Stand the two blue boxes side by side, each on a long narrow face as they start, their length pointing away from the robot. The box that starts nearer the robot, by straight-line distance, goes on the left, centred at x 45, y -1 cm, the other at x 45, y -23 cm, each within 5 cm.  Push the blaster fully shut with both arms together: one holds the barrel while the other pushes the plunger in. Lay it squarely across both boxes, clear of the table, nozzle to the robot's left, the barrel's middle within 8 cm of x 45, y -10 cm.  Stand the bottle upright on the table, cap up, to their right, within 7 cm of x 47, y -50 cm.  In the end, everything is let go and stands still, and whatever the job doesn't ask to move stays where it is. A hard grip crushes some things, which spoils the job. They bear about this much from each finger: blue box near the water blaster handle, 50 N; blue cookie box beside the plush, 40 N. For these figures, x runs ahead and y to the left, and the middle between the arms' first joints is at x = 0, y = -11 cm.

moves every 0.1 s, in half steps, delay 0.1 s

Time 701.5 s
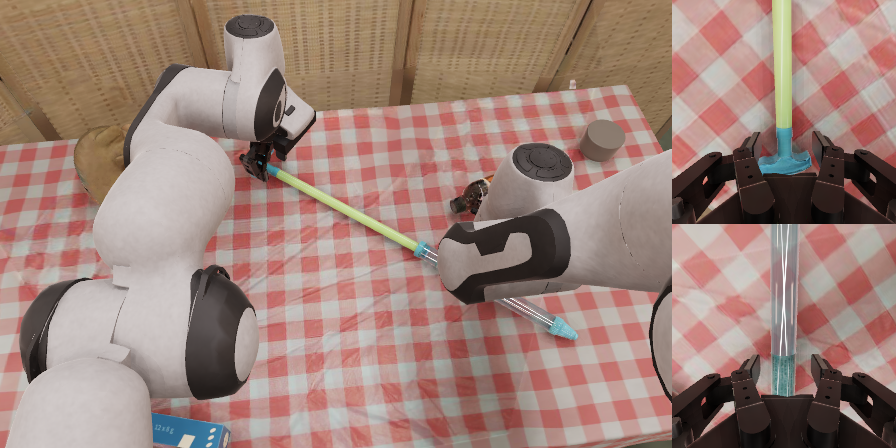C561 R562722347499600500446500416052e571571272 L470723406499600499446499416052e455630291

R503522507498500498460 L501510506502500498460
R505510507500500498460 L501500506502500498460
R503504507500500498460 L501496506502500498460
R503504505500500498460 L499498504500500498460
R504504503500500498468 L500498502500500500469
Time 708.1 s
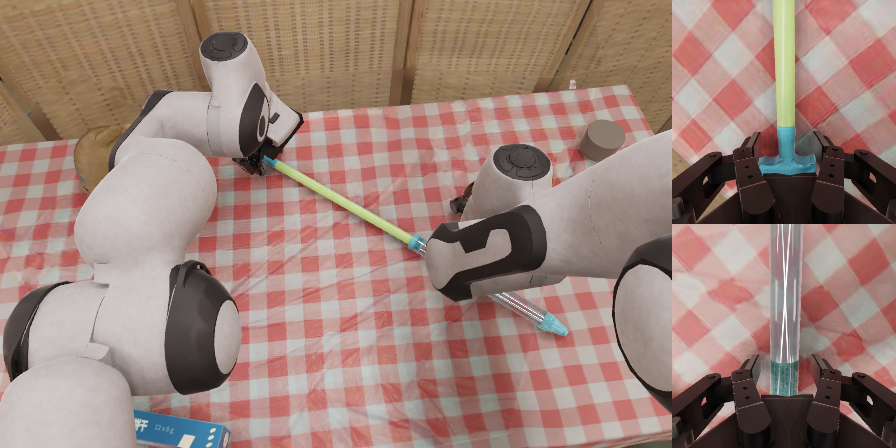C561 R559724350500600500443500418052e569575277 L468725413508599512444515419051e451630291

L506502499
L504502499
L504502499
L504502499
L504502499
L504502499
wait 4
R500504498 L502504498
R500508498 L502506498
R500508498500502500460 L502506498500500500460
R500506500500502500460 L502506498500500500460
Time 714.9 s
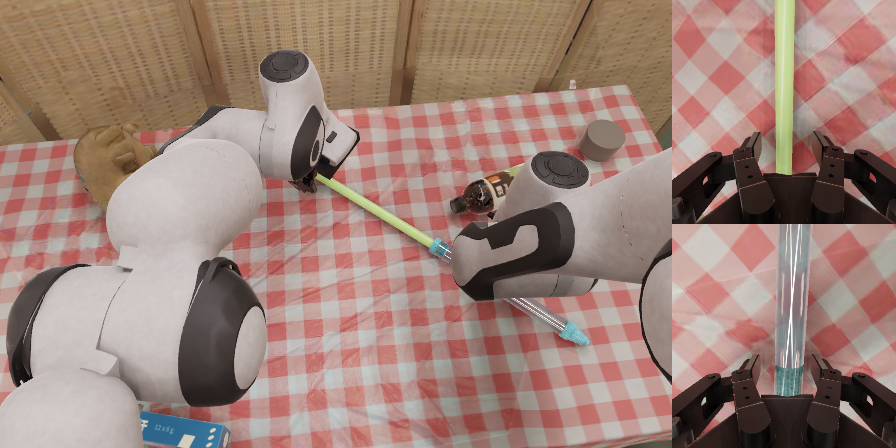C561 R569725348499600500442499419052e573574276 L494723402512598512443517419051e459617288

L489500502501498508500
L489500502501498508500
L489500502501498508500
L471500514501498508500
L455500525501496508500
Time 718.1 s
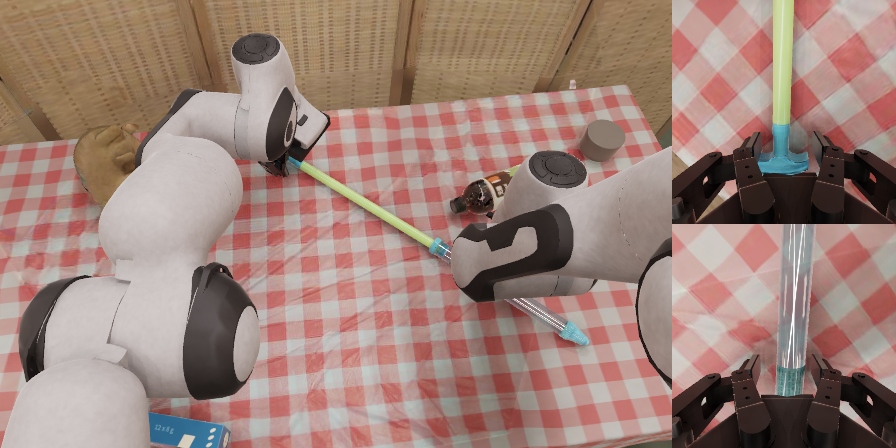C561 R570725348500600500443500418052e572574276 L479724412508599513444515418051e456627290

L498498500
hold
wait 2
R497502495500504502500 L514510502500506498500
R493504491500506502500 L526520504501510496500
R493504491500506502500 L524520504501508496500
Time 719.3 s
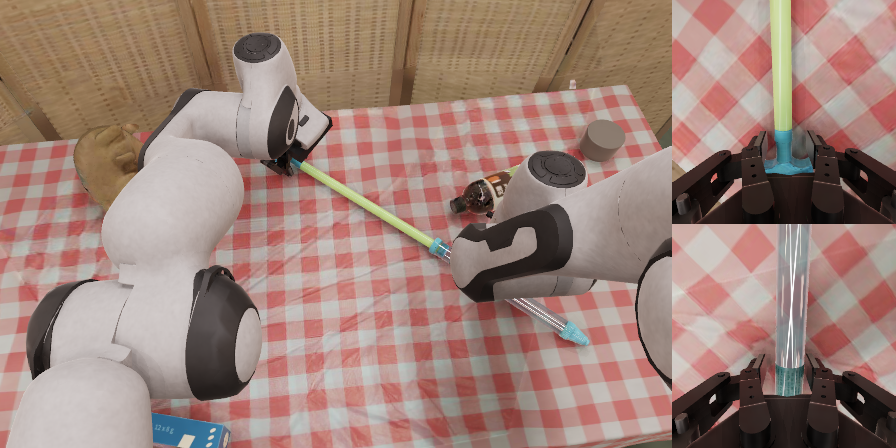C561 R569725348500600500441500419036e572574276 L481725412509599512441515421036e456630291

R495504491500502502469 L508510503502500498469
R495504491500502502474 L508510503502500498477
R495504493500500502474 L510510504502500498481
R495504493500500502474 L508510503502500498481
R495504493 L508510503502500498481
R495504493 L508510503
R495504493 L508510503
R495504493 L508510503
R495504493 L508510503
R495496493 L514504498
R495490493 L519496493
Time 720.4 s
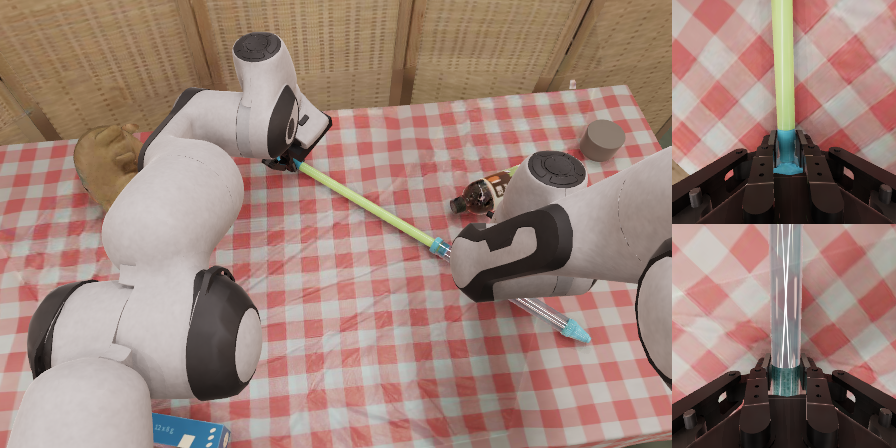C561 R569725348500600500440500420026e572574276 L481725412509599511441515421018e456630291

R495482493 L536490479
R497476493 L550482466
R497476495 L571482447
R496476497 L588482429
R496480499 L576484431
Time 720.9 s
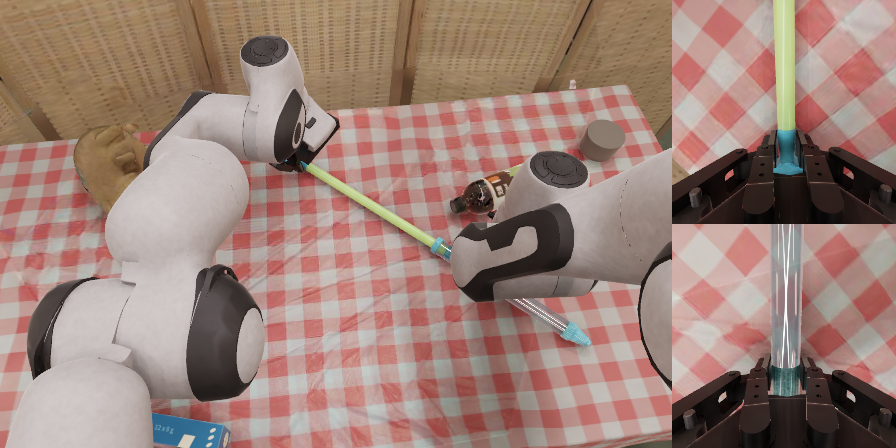C561 R569724347500600499438499421026e572573275 L487724410511599513440517422018e458627290

R496482499502494500490 L577484423
R494484499502494500490 L574484421
R494484501502494500490 L561484427
R494484501502492500490 L563482421
R494484501502492500490 L568482418
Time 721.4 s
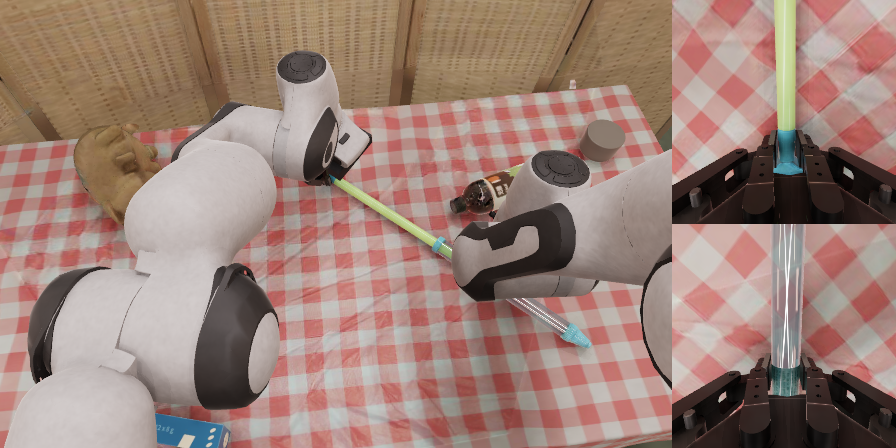C561 R570724347500600499438499422026e572573275 L501724402511599513439517423018e463619288

R494484501502492500490 L559482424498494502490
R494484501502492500490 L563482421498494502490
R494484501502492500490 L566482419
R494484501502492500490 L556482428
R494486501502492500490 L559484426
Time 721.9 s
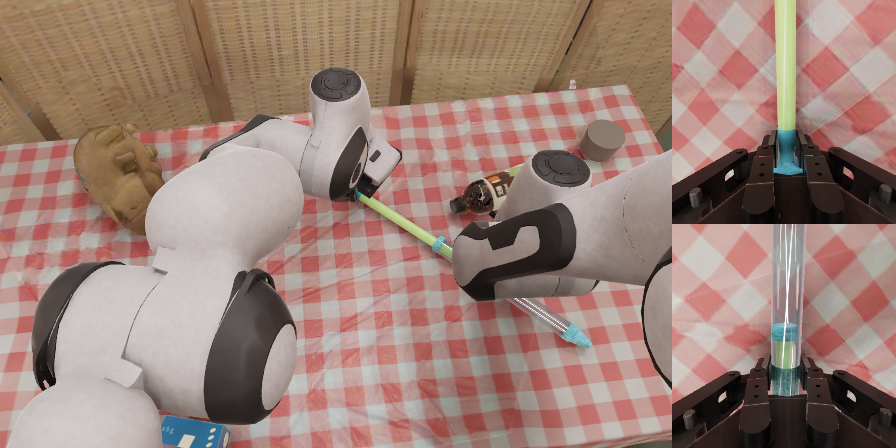C561 R570723347500600499438499421026e572573275 L512724393511599512439516422018e467613285

R494488501502494500490 L561484427
R494492499 L549484435
R494496499 L553484434
R494498499 L549484435502496502490
R494498499 L546486439502496502490
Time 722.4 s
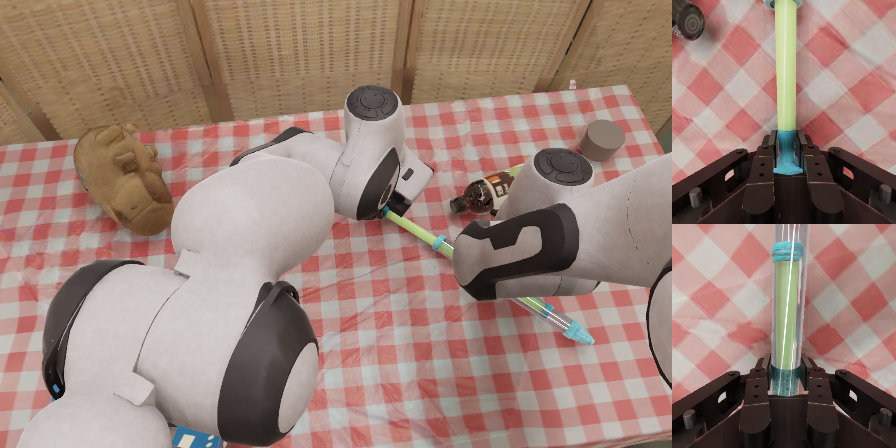C561 R570722347500600500439500421027e572572274 L524724383511599511439516422018e471608282

R494498499 L530486450504494503490
R494498499 L523486457503494505490
R494498499 L518488462503494505490
R494498499 L516488464504496503490
R494498499 L513488468504496503490
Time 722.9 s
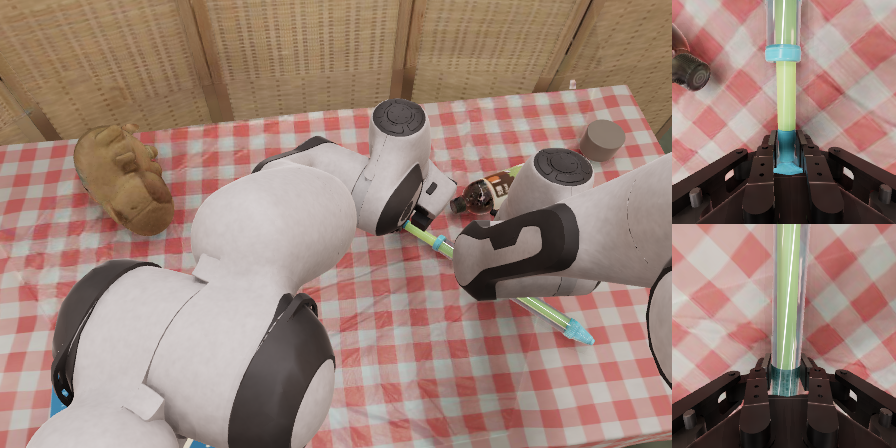C561 R570722347500600500439500420027e572572274 L532723377511599511439515422018e475606280

R494498499 L511488471504496503490
R494498499 L508488473504496503490
R494498499 L508488475504496503490
R492498501 L513488472504496503490
R491496503 L517488470504496503490
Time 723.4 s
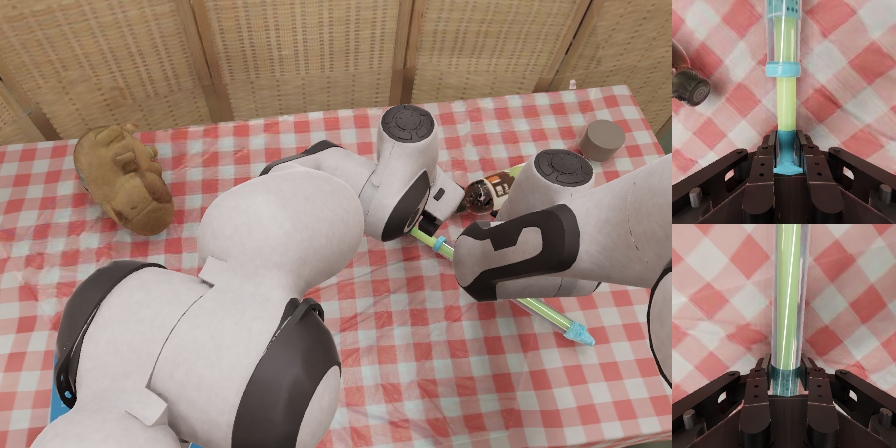C561 R570722346500600499440499420027e572572273 L534724375511599511439515422018e476605279

R491496505 L515486472
R491496507 L514486474
R489496508 L512486476
R487496508 L510486475
R487496508 L510486475
R487496508 L510486475
R487496508 L510486475
R487496508 L510486475
R487496508 L510486475502496500528
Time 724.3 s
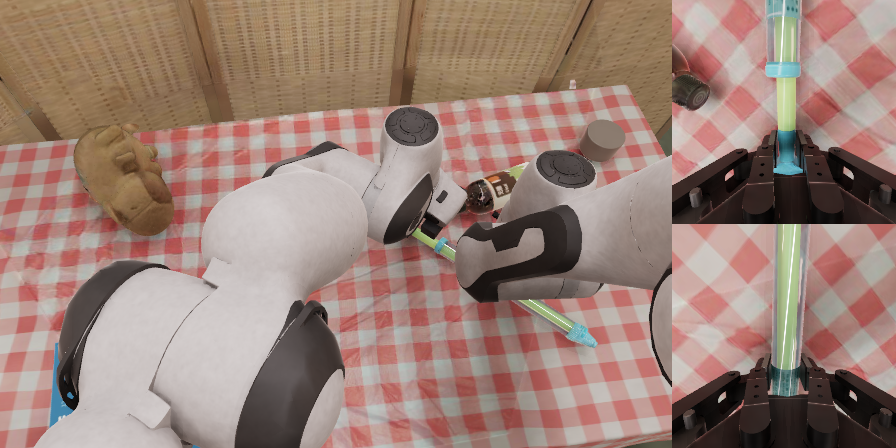C561 R570722346500600499440499420027e572572273 L535724374511599511439515422018e476605279

R487496508 L510486475502496500528
R487496508 L510484475502496500528
R491500507 L507480479502496500520
R497504504 L498458486502494500532
R506508501 L492434489502492502524
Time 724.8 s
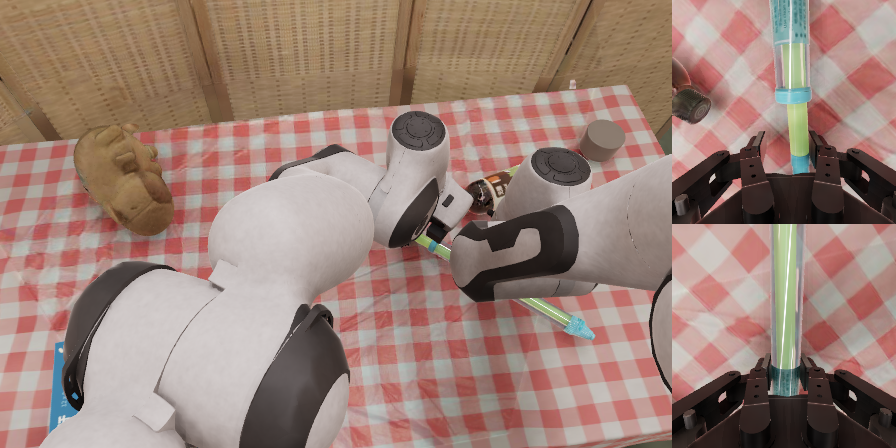C561 R568721347500600501442500418026e572571272 L537724373511599511438516423046e477604278

R508510501 L486406488502492502520
R510510500498506500490 L483384483500492502515
R510512500498506500490 L477372478500492502507
R512512498498506500490 L460378459497490504500
R511514496496506499490 L444388446496488501500
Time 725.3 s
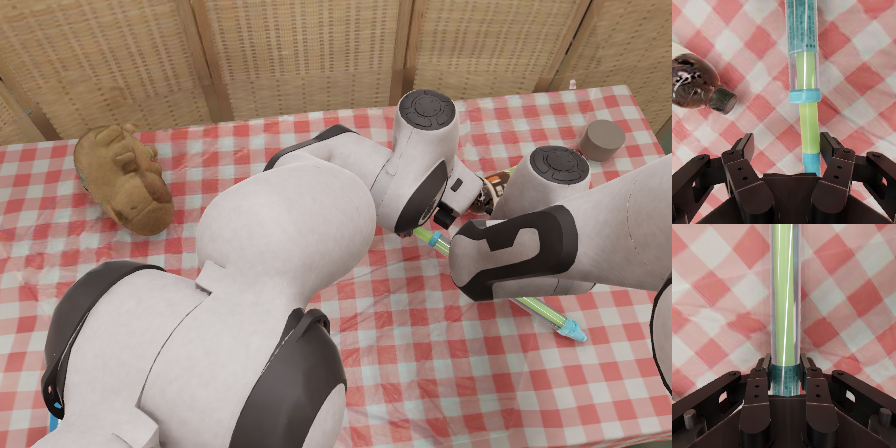C561 R567720348499600501443501418026e572571272 L538712374511599513438517423066e476598275

R511518496496506499490 L432400434496486501500
R514502498496502499490 L414430415491484503500
R516488501498498500490 L403456401491482503500
R518474501498494500490 L396474392489480502500
R520460501498486500490 L394482390491480503500
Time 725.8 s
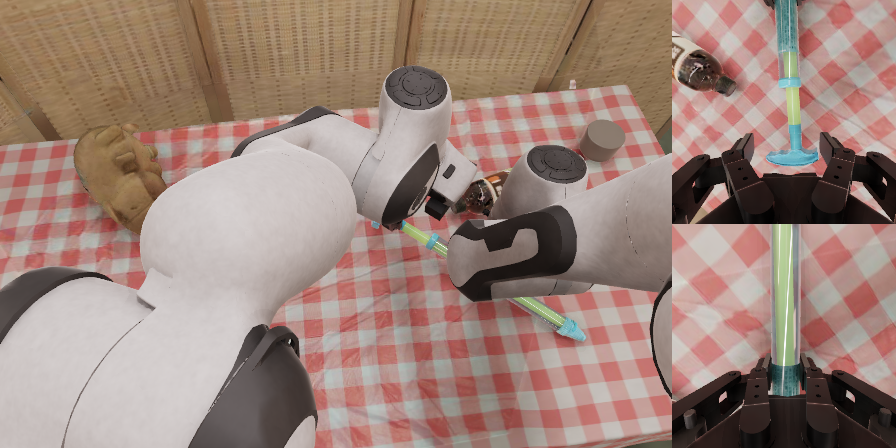C561 R566719347499600500446500416026e571570271 L530699368509599513441516421066e471586268

R522450502500478500490 L396486390494478501500
R524446500500474500490 L398486392494478501500
R529456497500474500490 L398486392496478499500
R530470493498472500490 L396486394496478499500
R530482491498472500490 L396486394496478501500
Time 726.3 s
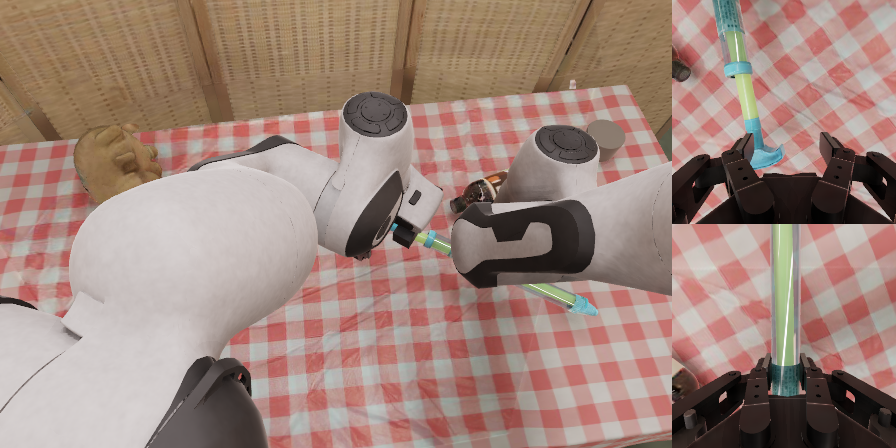C561 R566710347499600500463500407026e572567265 L516699355507599509447512416066e466577260

R530490491498472500490 L394486394496478501500
R532492493500472500490 L394486394496478501500
R533490495500472500490 L394488394496478501500
R533488495500472498490 L394490394498478502500
R533486495500472498490 L394490394498480502500
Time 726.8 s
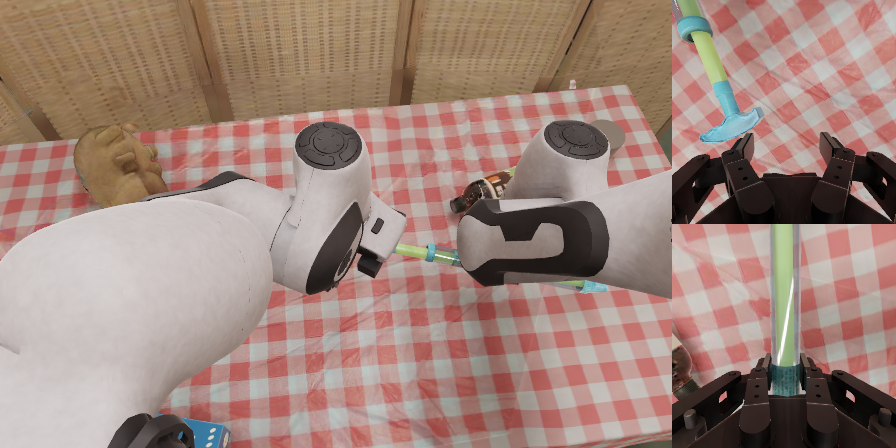C561 R567707346499600500486500401026e573565262 L503699342505600507453509412066e461569250

R531486495498472498490 L396490394498480500500
R532488493498470500490 L398490394498480500500
R532488493498470500490 L398488394498480500500
R531490495500470500490 L399490397498482500500
R529490495500472500490 L399490397498482500500
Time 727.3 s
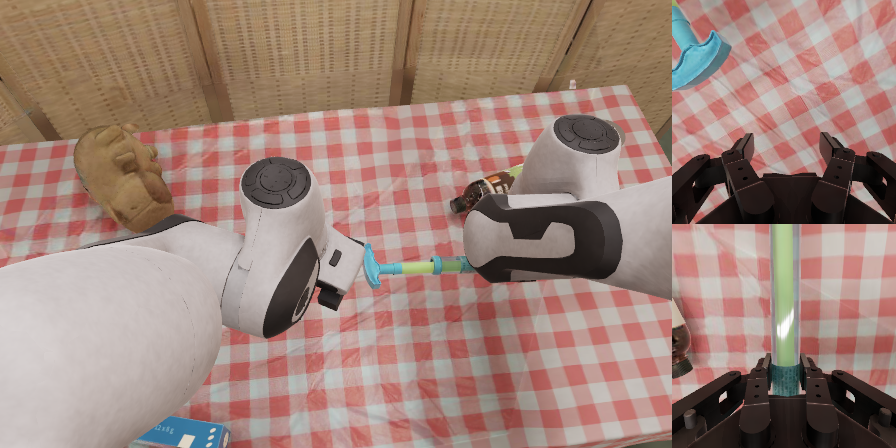C561 R569704345499600500509500400026e573564259 L488700330504600505460506408066e457564241

R529490495500472500490 L402490395498482500500
R528488492498472500490 L402490395498482500500
R528490492498472500490 L404490395498482500500
R527492494498472500490 L404492395500482500500
R529492495500472500490 L406492396500482500500
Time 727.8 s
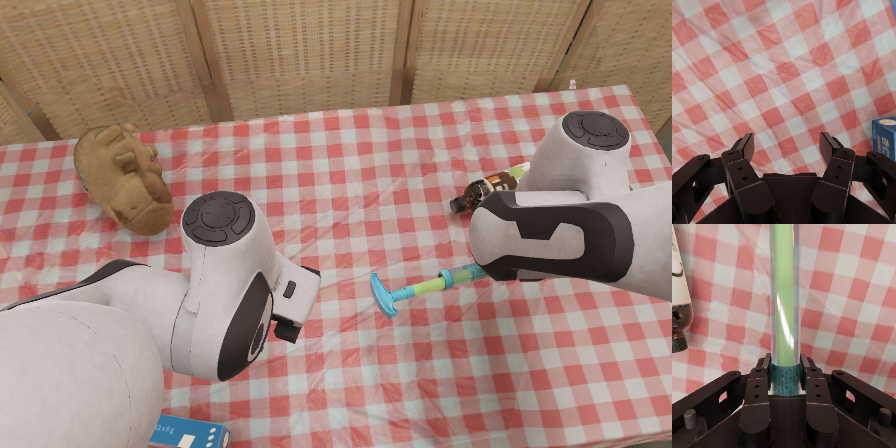C561 R570701344499600500535500406026e573563256 L472700316502600503468503405066e453560230

R529496495500472500490 L406494394500484498500
R529498495500472500490 L408496394498484498500
R529500495500472500490 L410498394498482498500
R527500494498472500490 L412502395500482498500
R527502494498472500490 L416508393500484498500
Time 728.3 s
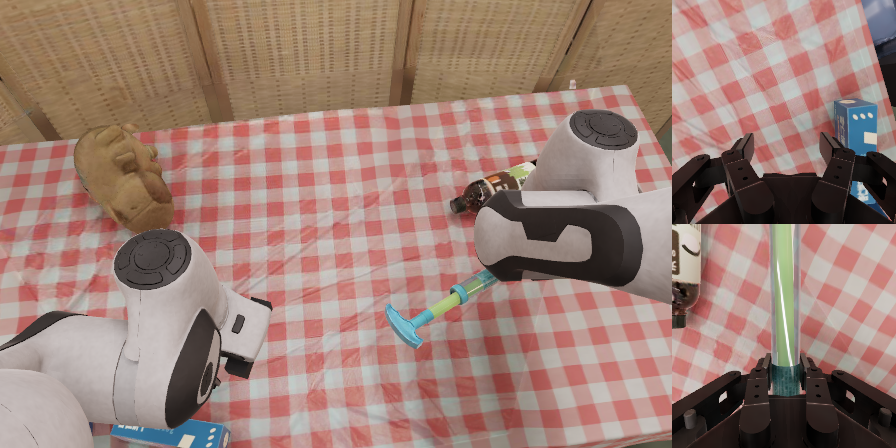C561 R572700344500600500556500417026e573562254 L457700304501600501475501403066e450558219

R527502494498472500490 L418512393500484500500
R529504495500470500490 L421518398500486500500
R529504495500472500490 L430522406500488500500
R529504495500476500490 L441522415500490500500
R527504496500484500490 L457516430502492500500
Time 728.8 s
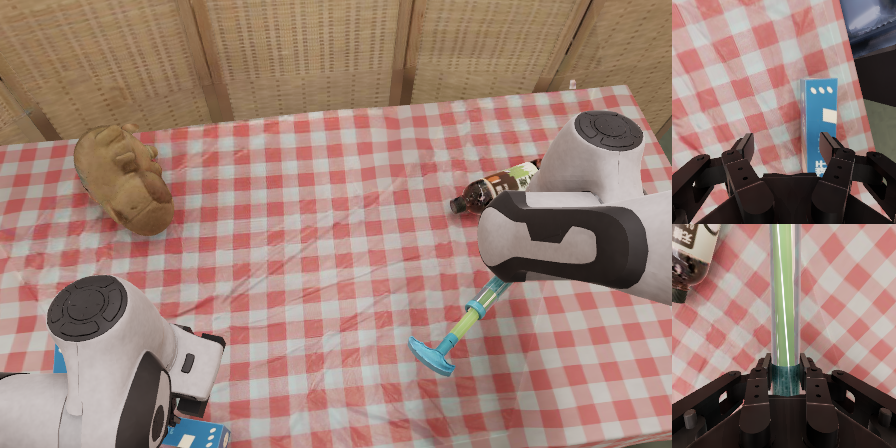C561 R573700343500600500574500433026e574562253 L444703292500600499481499402066e448558213

R527504496500478500490 L465514440502492500500
R527504496500470500490 L472514445502494498500
R527504496500476500490 L478510450502494498500
R529504497500472500490 L485508455
R529504495500466500490 L490504460
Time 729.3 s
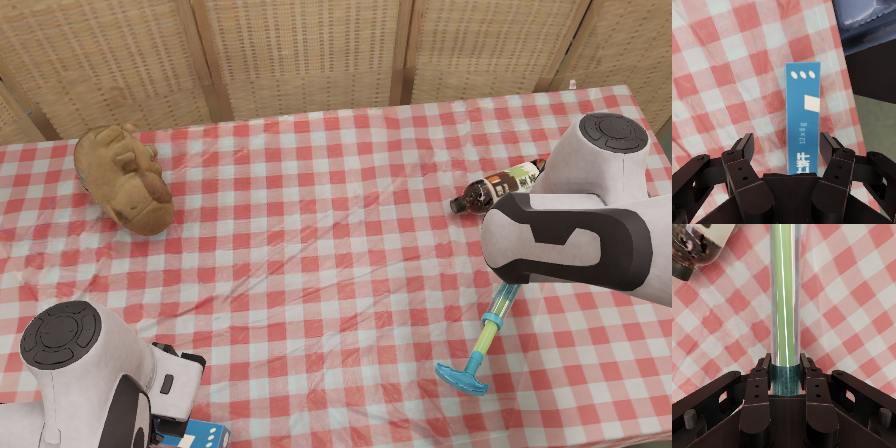C561 R574700342500600500585500447026e574562253 L440705288500600499482499402066e448558212

R531504495500460500490 L494502465
R532504493500456500490 L494502465
R532504493500456500490 L494502465
R531504495500454500490 L494502465
R531504495502454500490 L494502465
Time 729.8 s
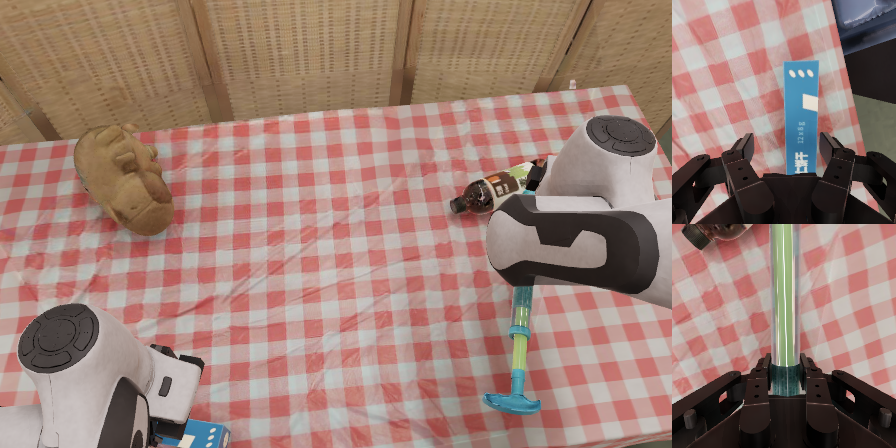C561 R576700341500600499598500480026e574561252 L440706288500600499483499402066e448558211

R531504495502454500490 L494502465
R531504495502458500490 L495502467
R529504497502462500490 L496500475
R527504498502472502490 L498500486
R524504500502482502490 L499500494
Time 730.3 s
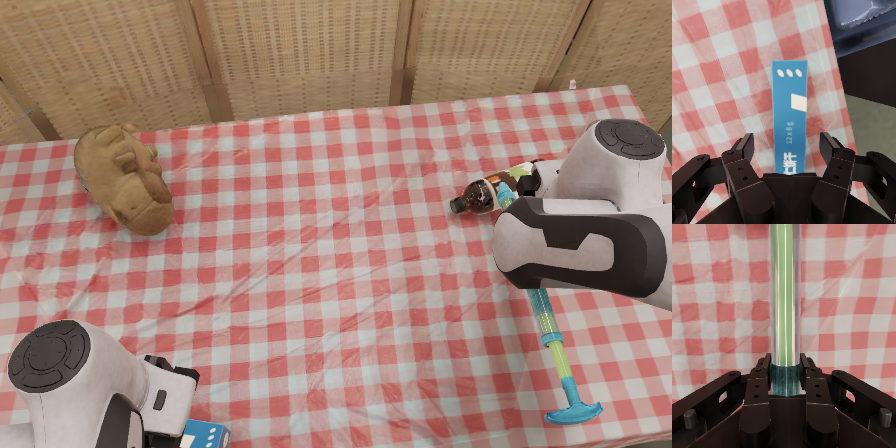C561 R578700339500600499600500509026e574561251 L439706284501600500484500401066e447558208

R522506502502494502490 L501500496
R520506501 L501502496
R518506503502506500490 L501502496
R518504503502508500490 L501502496
R518504503502510500490 L501502496
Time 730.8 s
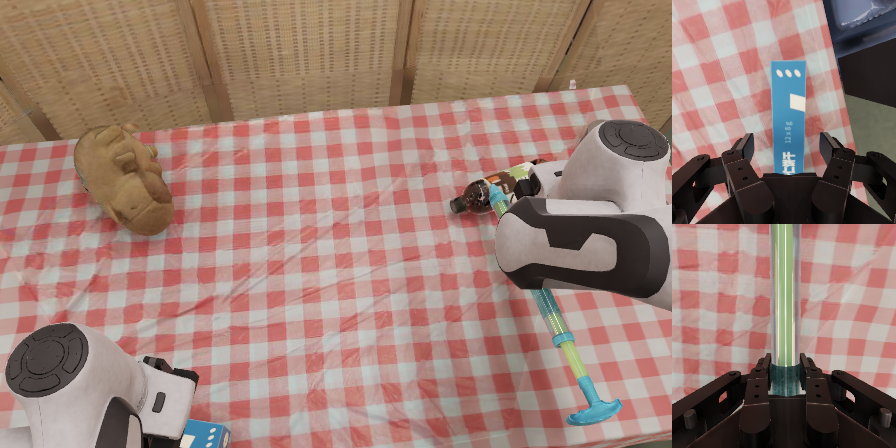C561 R578700339500600499598500518026e574561251 L439706284501600501484501401066e448558207

R520504503502510500490 L501502496
R520506503502510500490 L501504496
R520506503502510500490 L501504496
R520506503502510500490 L500502498
R520506503502510500490
R520506503502510500490
R517504505502508500490
R511504506502508500490
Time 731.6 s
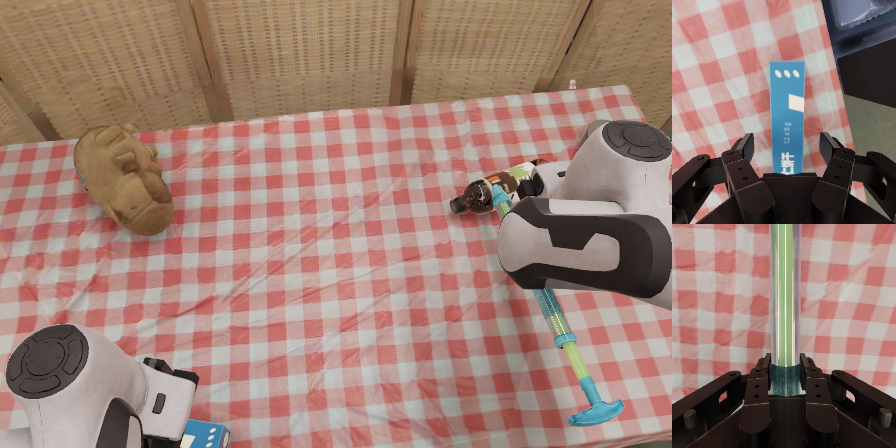C561 R580700339500600499599500517026e575561251 L439706283501600500484500401066e448558207

R503504507
R497504506
R495504505
R497504506
R497504506
R497504506
R497504506
R497504506
R497504506
R497504506
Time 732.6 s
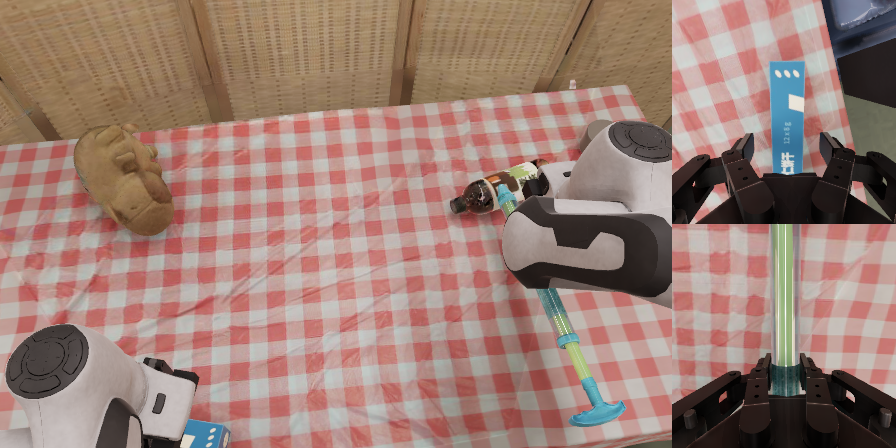C561 R581700339500600499599500515026e575561251 L439706283501600500484500401066e448558207

R499504504
R499504504
R500504502
R500504502
R500504502 L500518498498498500500
R500504502 L501534496
R500504502 L501560496498496502500
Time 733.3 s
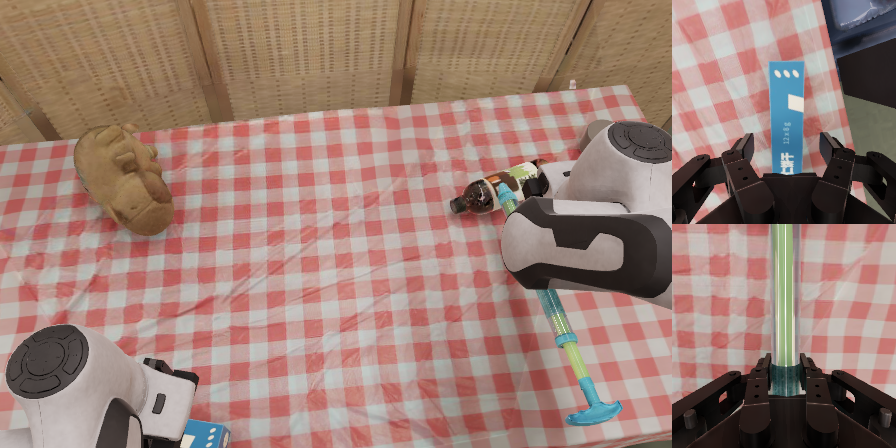C561 R581700339500600500599500514026e575561251 L439707283501600500485500401066e447558210

R500504502 L503582496
R500504502 L502586498
R500504502 L504584501
R500504502 L505566505
L506548511
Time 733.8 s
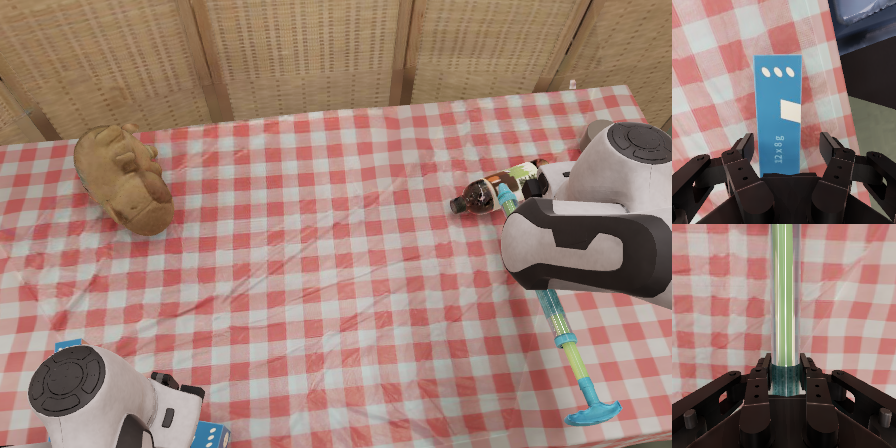C561 R581700339500600500599500514026e575561251 L439718281500600499485499401066e446559224

L505528517500496500460
L507516519502496500460
L507508519502498500460
L508504515502498500460
L508504513500498500460
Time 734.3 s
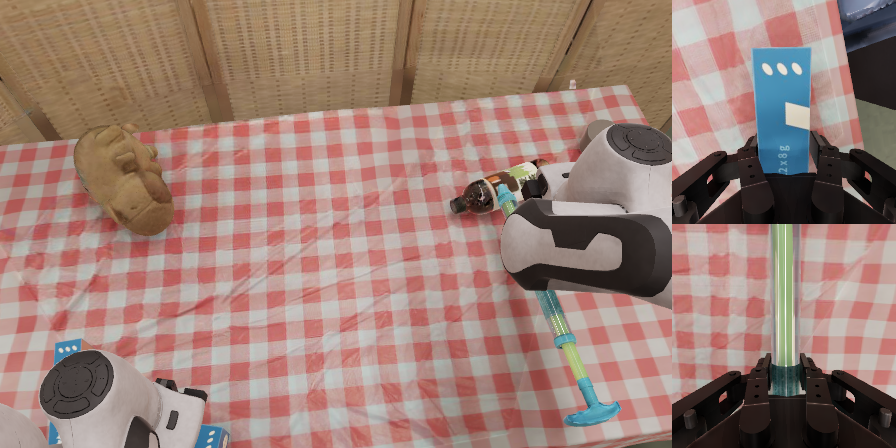C561 R580701339500600500599500514026e575561251 L438722281500600499486499401037e446561233

L508504511500498500463
L508504511500498500467
L508504511500498500467
L508504511500498500467
L509504509
L509504509
L509504509
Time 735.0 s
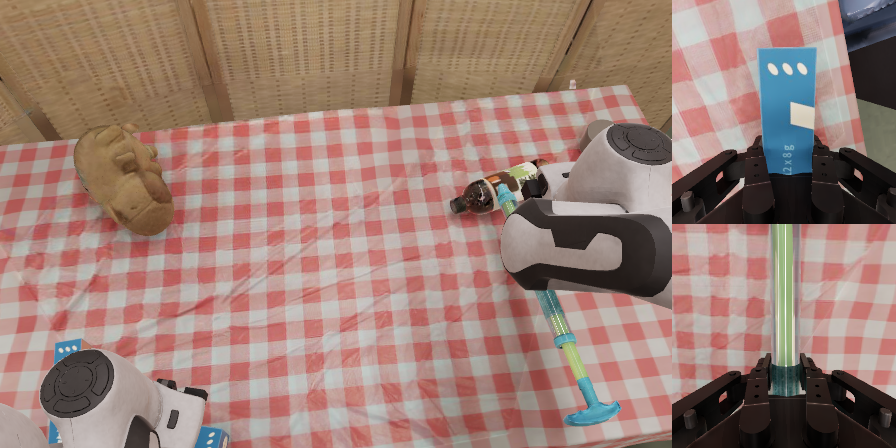C561 R580701339500600500599500514026e575561251 L439722281500600499485499401032e446561233

L507504509
L507482509
L506458511
L515432521500482500490
L521408534502468500490
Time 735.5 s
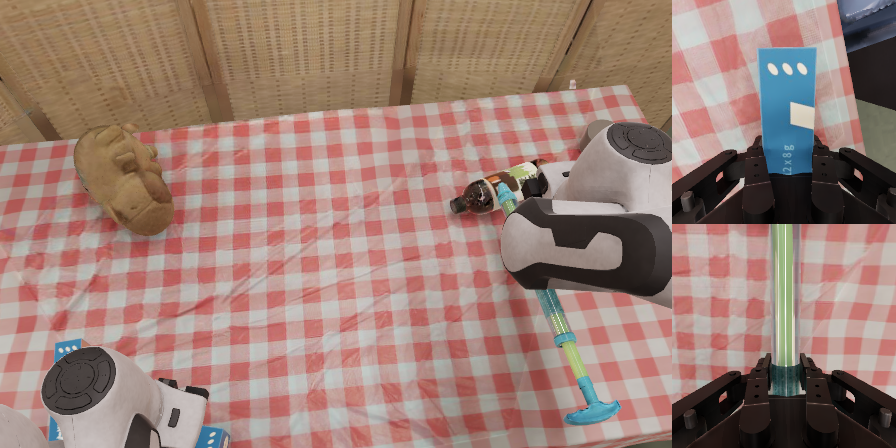C561 R581700339500600500599500514026e575561251 L439721282500600498486498401032e446560231

L529418543504456501490
L537438549504450501490
L541464547502448500490
L541482545500444500490
L543492547498444500490
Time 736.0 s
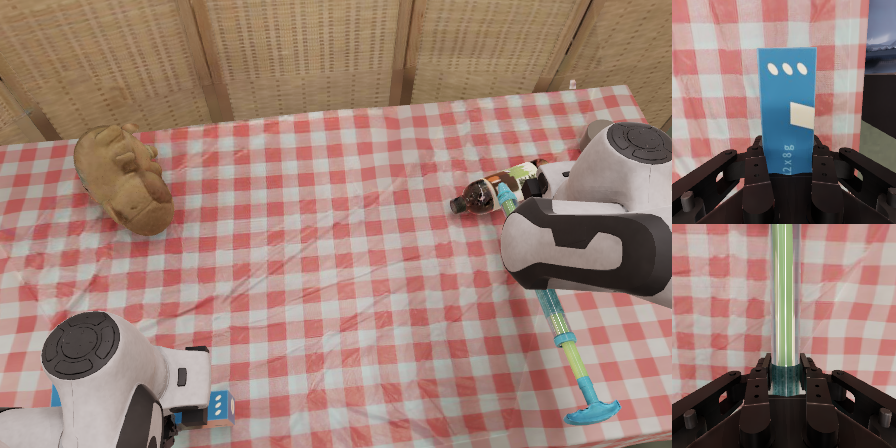C561 R581700339500600500599500514026e575561251 L443710289499600500516500401032e448558220

L543496549498442500490
L542500551498442498490
L542500551498442498490
L542502551496442497490
L542502553496440497490
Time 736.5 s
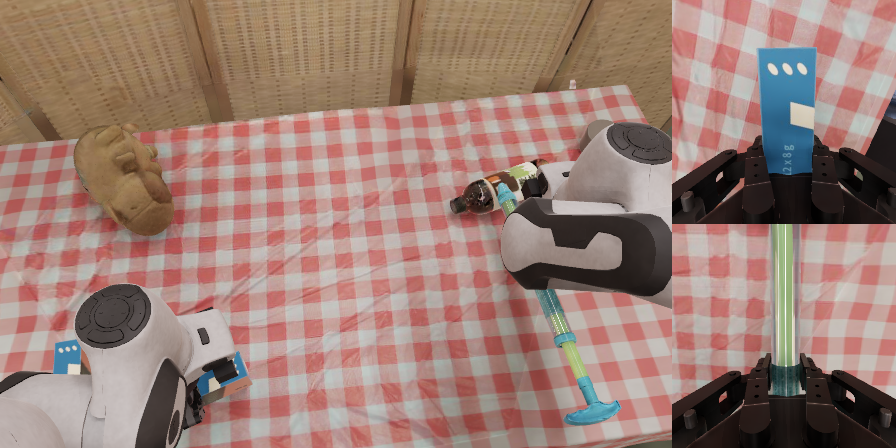C561 R580700339500600500599500514026e575561251 L449710297499600501548501412032e449559225

L542500553496440497490
L544500556498440498490
L544500554498442498490
L544500554498442500490
L544500552496442499490
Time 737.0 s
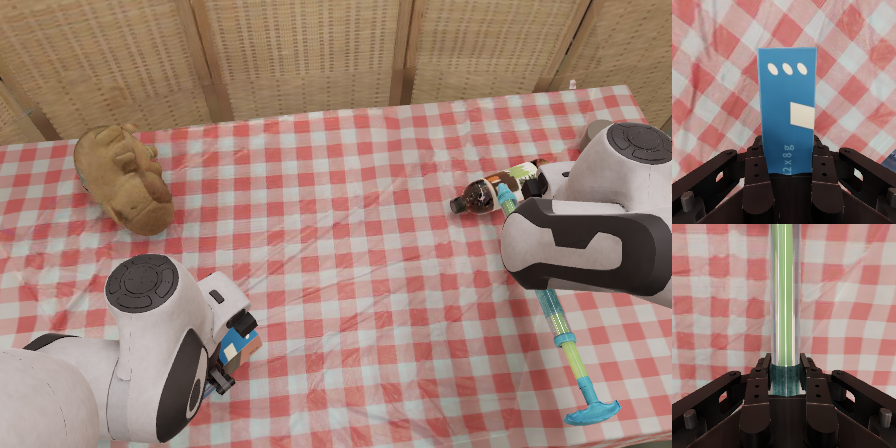C561 R580700339500600500599500514026e575561251 L455710305500600501573501432032e450560230

L544500554496444499490
L542500553498444500490
L542500555498444500490
L542500553498444500490
L542500553498444502490
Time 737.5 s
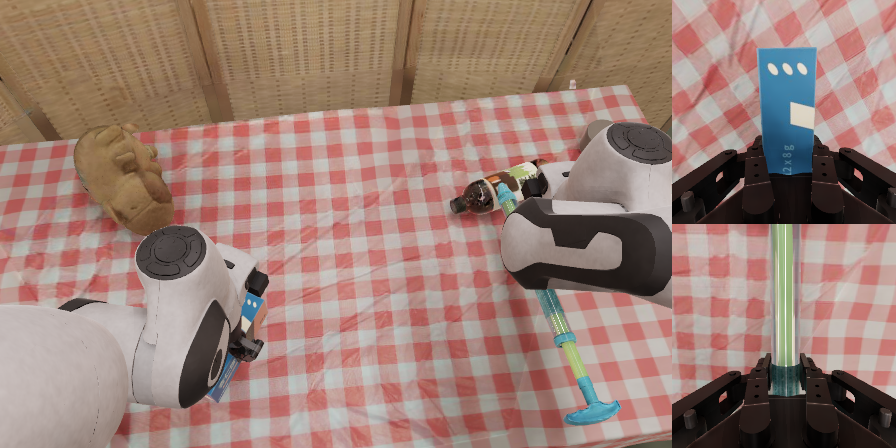C561 R580700339500600500599500514026e575561251 L462710314501600500593500464032e451562237

L540498555498444502490
L540498555498444502490
L538504555498444502490
L536510554498444502490
L529528545498456502490
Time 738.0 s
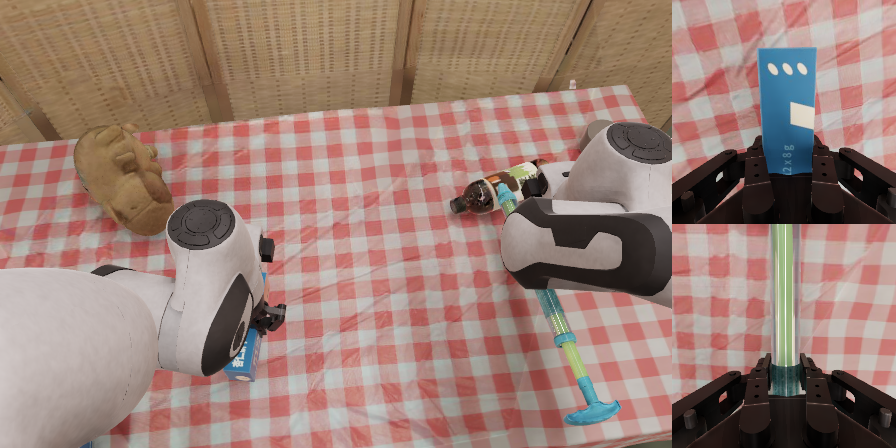C561 R580700339500600500599500514026e575561251 L468710322500600500600500498032e453565243

L521540534498470502490
L514544525498480502490
L511542522500486500490
L511534522502488500490
L511526522502492500490
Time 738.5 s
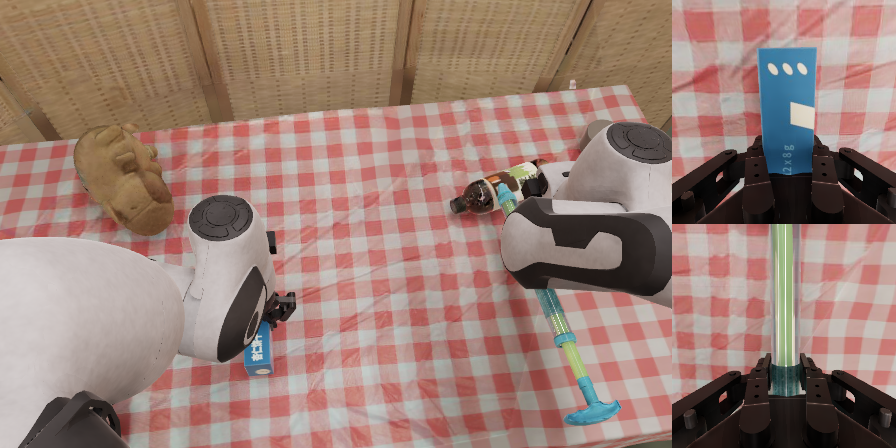C561 R580700339500600500599500514026e575561251 L470718324500600498599500511032e454569250

L511514520502494500490
L509510518
L509510518
L508512515
L508514515
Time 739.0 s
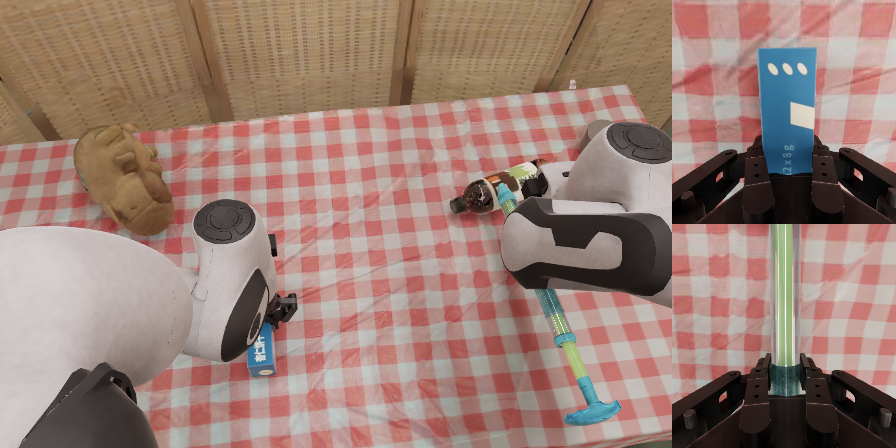C561 R580700339500600500599500514026e575561251 L470721325500600497599500513032e455571254

L508510515
L508508513
L508506513
L508506513
L508506513
L508506513
L508506511
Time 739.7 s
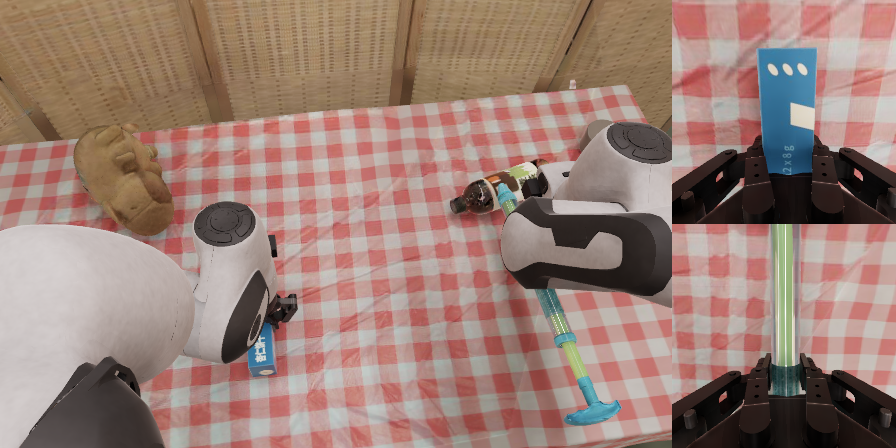C561 R581700339500600500599500514026e575561251 L470722325500600498599500513032e455571255

L508506511
L507506507
L505506507
L503506505
L503506505
L503506505502498500527
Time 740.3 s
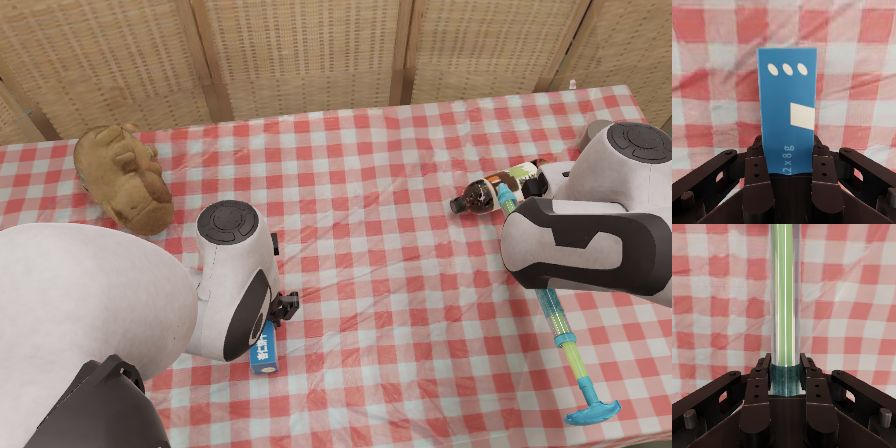C561 R581700339500600500599500514026e575561251 L471722326500600499599500514032e455571255

L503504505502498500527
L503504505502498500527
L503500505500500500521
L503474505500500500518
L503450505502500500511
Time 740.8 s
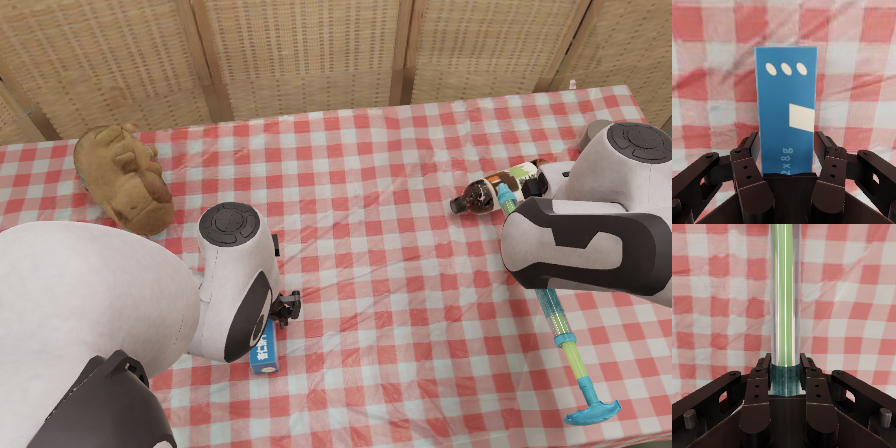C561 R581700339500600500599500514026e575561251 L471723326500600499599500514062e455571254

L490410496
L478374486
L454376470
L432390457498498500500
L418418442
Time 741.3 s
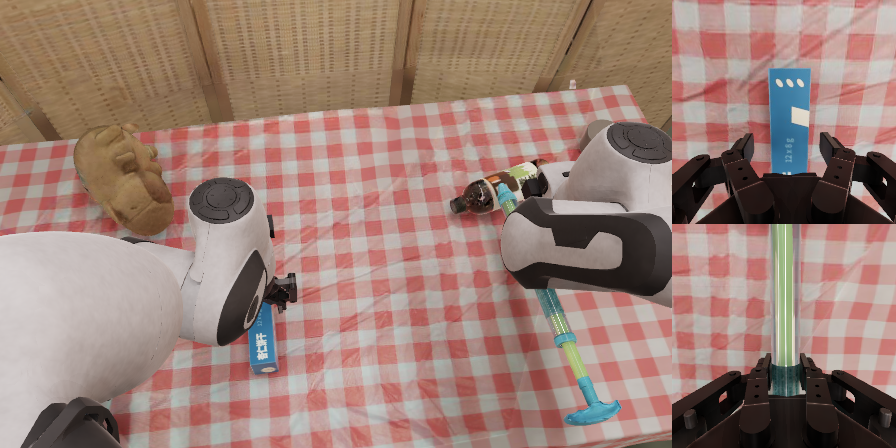C561 R581700339500600500599500514026e575561251 L467708328499600500599501515066e453567247

L410450433
L410468429
L414480429499500496500
L414482431
L415482436
